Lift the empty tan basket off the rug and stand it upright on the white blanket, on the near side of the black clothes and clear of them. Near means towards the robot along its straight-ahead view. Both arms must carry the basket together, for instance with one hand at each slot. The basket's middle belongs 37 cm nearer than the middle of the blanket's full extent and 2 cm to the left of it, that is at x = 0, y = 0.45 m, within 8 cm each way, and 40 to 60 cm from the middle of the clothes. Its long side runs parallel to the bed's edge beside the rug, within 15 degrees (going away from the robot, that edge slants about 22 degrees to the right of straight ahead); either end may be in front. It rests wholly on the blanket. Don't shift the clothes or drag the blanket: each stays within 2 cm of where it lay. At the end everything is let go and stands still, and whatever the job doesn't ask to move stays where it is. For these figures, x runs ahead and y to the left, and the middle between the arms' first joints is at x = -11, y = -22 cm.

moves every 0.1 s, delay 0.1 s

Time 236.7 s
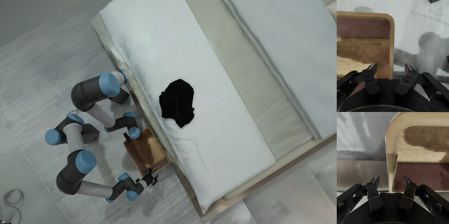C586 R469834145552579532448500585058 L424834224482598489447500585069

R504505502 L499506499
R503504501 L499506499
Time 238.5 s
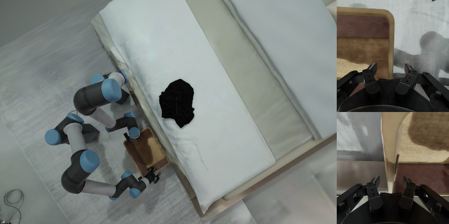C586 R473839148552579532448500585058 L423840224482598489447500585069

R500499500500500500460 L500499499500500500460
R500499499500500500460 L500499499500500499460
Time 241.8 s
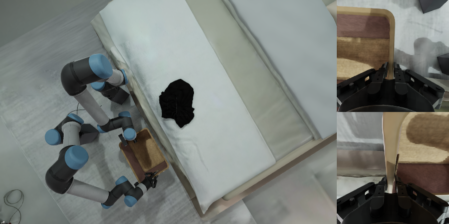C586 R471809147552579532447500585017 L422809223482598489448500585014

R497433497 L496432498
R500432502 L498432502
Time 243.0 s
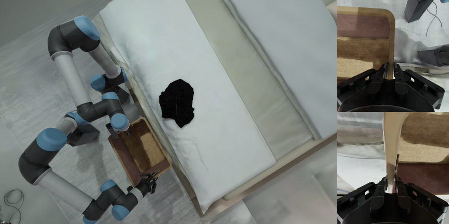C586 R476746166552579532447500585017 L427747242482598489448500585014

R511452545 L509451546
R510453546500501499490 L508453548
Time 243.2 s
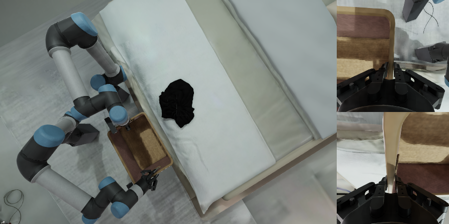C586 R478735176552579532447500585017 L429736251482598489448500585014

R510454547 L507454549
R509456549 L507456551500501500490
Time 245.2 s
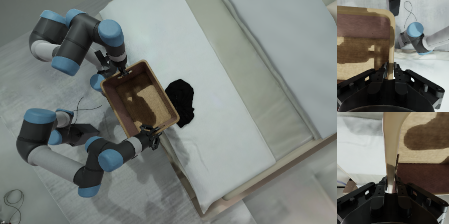C586 R485689240553579532449500586016 L437691316482598489448500586014

R503503515 L500499516
R503505516 L500501518
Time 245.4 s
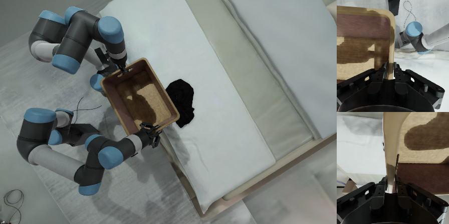C586 R485689242553579532449500586016 L437690318482598489448500586014

R503505516 L499501518
R503504516 L500501518
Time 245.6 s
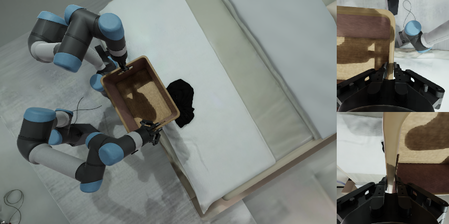C586 R486689244553579532449500586016 L438690320482598489448500586014

R503504516 L500501518
R503505516 L500501518500501500490
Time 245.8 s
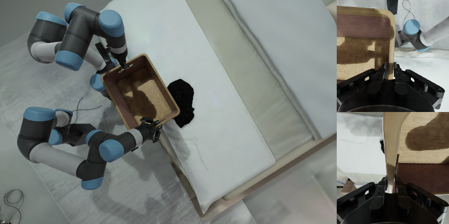C586 R486689248553579532449500586016 L438691324482598489448500586014

R503505515 L499501517
R503506515 L499501517
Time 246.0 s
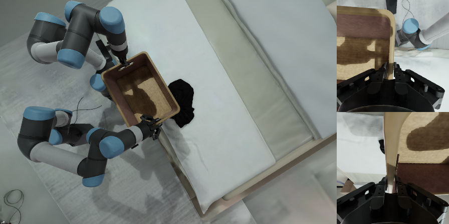C586 R486689251553579532449500586016 L438691327482598489449500586014

R503506515 L499501517
R503507516 L499502518
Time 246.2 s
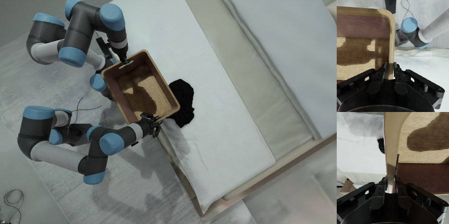C586 R486689254553579532449500586016 L438691330482598489449501586014

R503507516 L499502518
R503508516 L499502518
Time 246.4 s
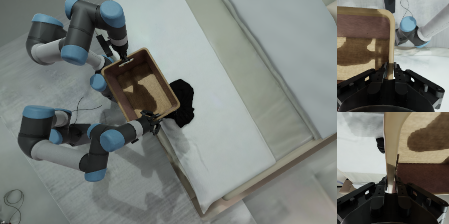C586 R486690257553579532449500586016 L438691333482598489449501586014

R503508516 L499503518
R502508516 L499503518
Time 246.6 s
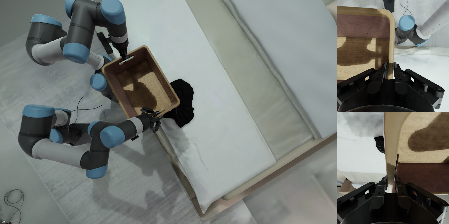C586 R486690259553578532449500586016 L438692336482598489449501586014

R502508515 L499503517
R502508515 L499503517
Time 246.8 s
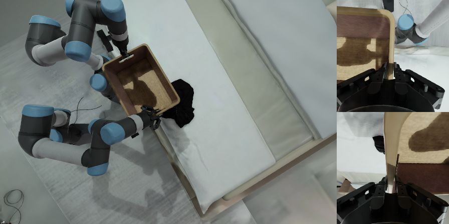C586 R486690262553578532449500586016 L438692339482598489449501586014

R503508515 L499503517
R503508516 L499503518
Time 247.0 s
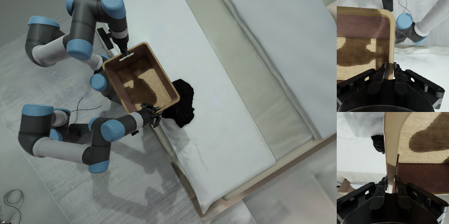C586 R486691265553578532449500586016 L438693341482598489449501586014

R503508516 L499503518
R502507516 L499503518
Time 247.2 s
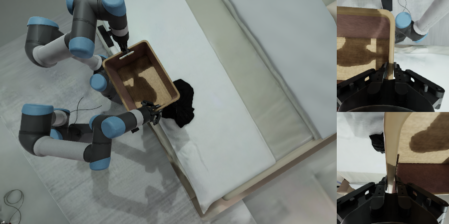C586 R486692268553578532449500586016 L438693344482598489449501586014

R502507515 L499503518
R503507515 L500503518
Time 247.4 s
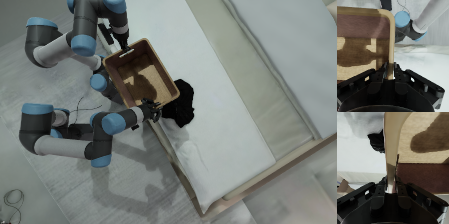C586 R486692270553579532449500586016 L438694347482598489449501586014

R503508514 L500502516
R503508514 L499502517
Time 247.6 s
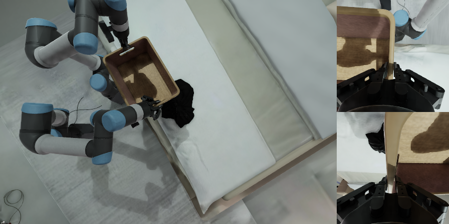C586 R486692274553579532448500586016 L438694350482598489449501586014

R502507515 L499502517
R502507516 L499502518
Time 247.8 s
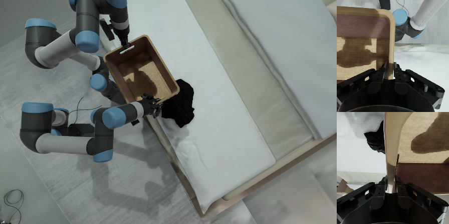C586 R486693277553579532448500586016 L438695353482598489449501586014

R502507515 L499502518
R502507516 L499502518
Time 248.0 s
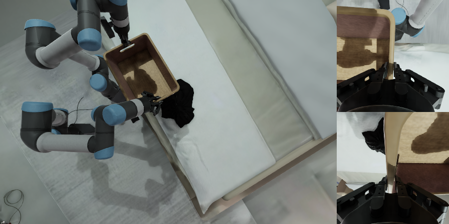C586 R486694280553579532449500586016 L438695356482598489449501586014

R502507516 L499502518
R503507516 L499502518
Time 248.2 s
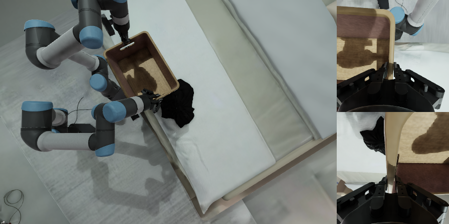C586 R486694283553579532448500586016 L438696359482598489449501586014

R503506514 L499501517
R502506514 L499501517
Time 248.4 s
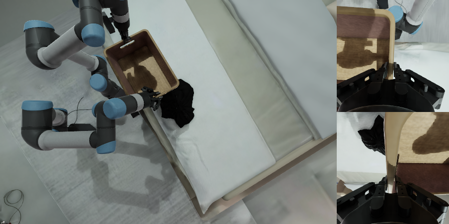C586 R486695285553579532448500586016 L438696362482598488449501586014

R502506514500501501490 L499501517
R502506515 L499502518
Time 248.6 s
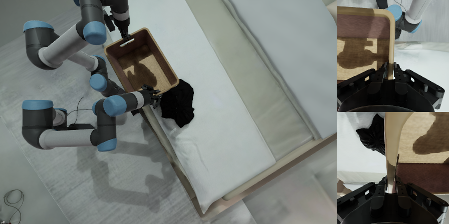C586 R485695288553579532448500586016 L438697364482598488449501586014

R502507516 L499502518
R502507516 L499502518
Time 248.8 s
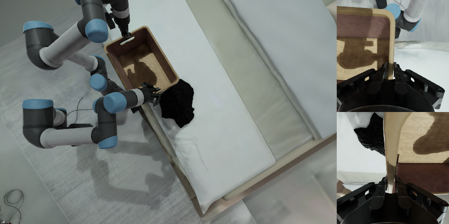C586 R485695290553579532449500586016 L438697367482598488449501586014

R502507516 L499501518
R502506515 L499501518
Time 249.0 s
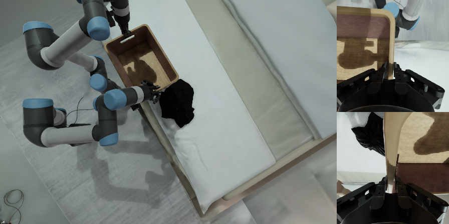C586 R485696293553579532449500586016 L438698370482598488449501586014

R502506514 L499501517
R502506514 L499502517
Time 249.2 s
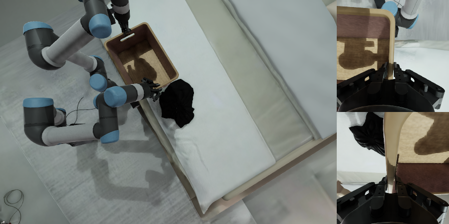C586 R485696297553579532449500586016 L437698373482598488449501586014

R502506515 L499502517
R501506515 L499501518501501500490
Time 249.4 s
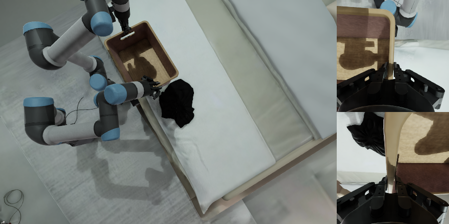C586 R485697300553579532449500586016 L437699376482598488449501586014

R501506516 L499501518
R501506516 L499501518
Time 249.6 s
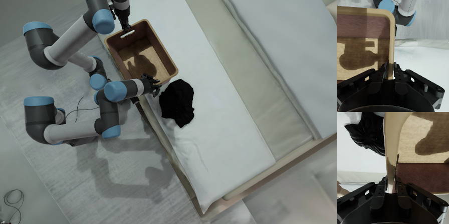C586 R485697302553579532449500586016 L437699379482598489449501586014

R502507516 L498502518
R502506516 L498502518
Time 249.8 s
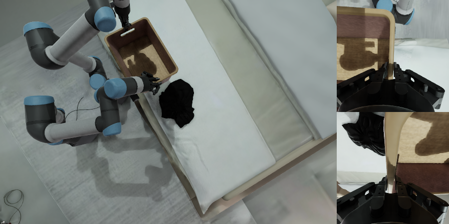C586 R484698305553579532449500586016 L437699382481598489450500586014

R502506515 L499502517
R501506515 L499501517
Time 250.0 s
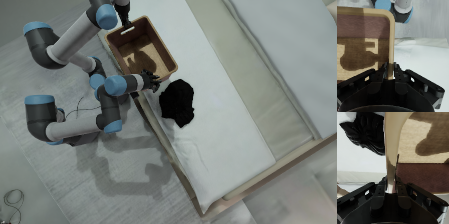C586 R484698308553579532449500586016 L437700385481598489450500586014

R501506514 L498501517
R501506516500501500490 L498501518
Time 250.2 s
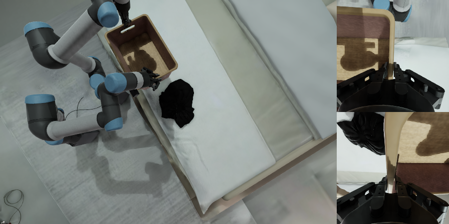C586 R484699311553579532449500586016 L437700387481598489450500586014

R501506516 L498502518
R501507516 L498502519
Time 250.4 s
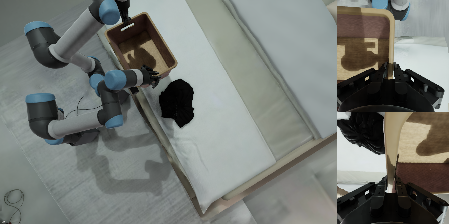C586 R484699314553579532449500586016 L436701390482598489450500586014

R501507516 L498502518
R501506516 L498501518
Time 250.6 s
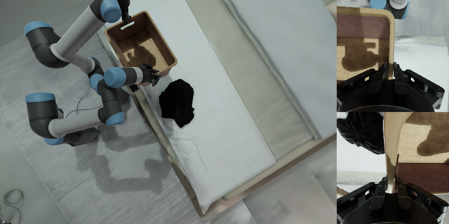C586 R483700317553578532449500586016 L436701393482598489450501586014

R501506514 L499501517
R501506514 L498501517
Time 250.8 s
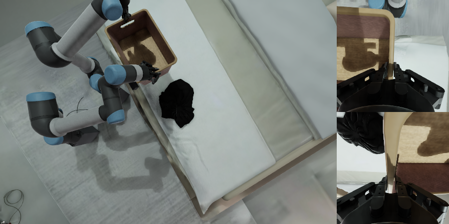C586 R483700320553578532449500586016 L436702396481598489450500586014

R501507515 L498502517
R501507516 L498502518
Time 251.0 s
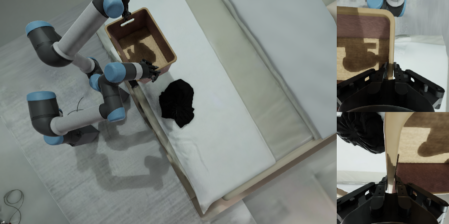C586 R483700322553578532449500586016 L436702399481598489450501586014

R501507516 L498502518
R501507516 L498502518
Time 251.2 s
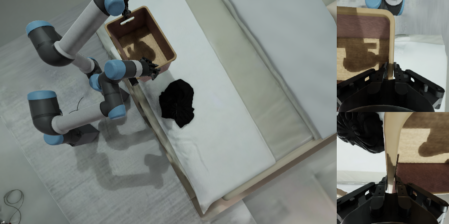C586 R483701325553578532449500586016 L435703402481598489450501586014

R501507516 L497502518
R500507516 L498502518
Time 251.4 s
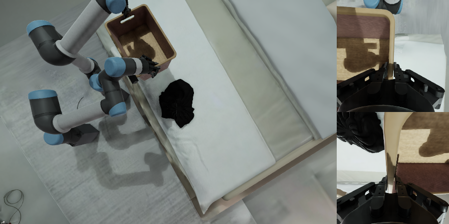C586 R482702328553578532449500586016 L435703405482598489450501586014

R500506514 L498501517
R500508514 L498503517
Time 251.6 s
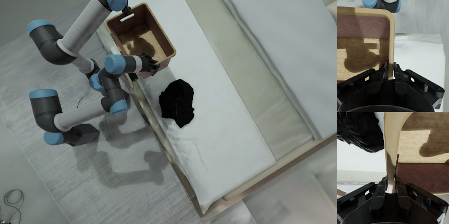C586 R482702331553578532449500586016 L435704408482598489450501586014

R501510514 L498504516
R501511515 L497506517
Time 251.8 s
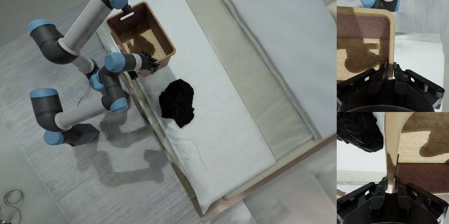C586 R482703334553578532449500586016 L435704410482598489450501586014

R501511514 L497506517
R500511515 L497506517
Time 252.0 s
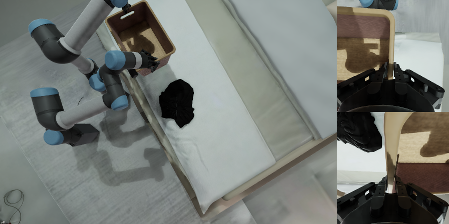C586 R482704336553578532449500586016 L434705412482598489450501586014

R500511514 L498506517
R500511514 L498506517
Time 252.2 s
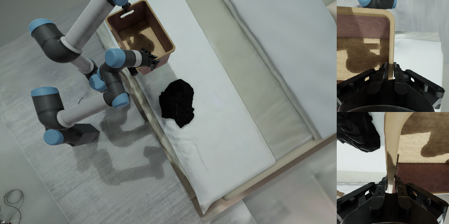C586 R481705339553578532449500586016 L434707416482598489450501586014

R501510513 L498505516
R501512512 L498507515
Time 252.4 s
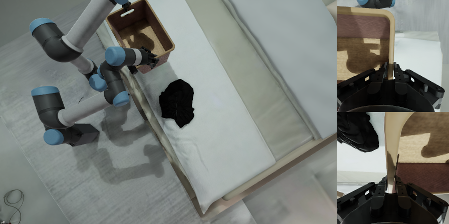C586 R481706342553578532449500586016 L433708418481598489450501586014

R501514512 L498509514
R500516511 L498511514
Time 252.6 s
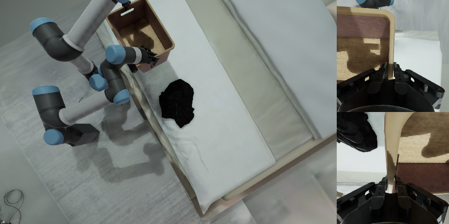C586 R480707344553578532449500586016 L433709420482598489450501586014

R501517511 L497511513
R501518509 L497512511
